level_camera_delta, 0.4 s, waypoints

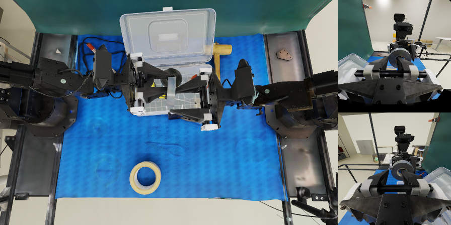R 19 407 113, -100 -2 -4, -4 0 100, 40. L -2 407 162, 100 -2 5, 5 0 -100, 23. Camera 678, 0 98 20, 100 0 0

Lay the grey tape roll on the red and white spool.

R495502500500500500499 L500499502500500500477
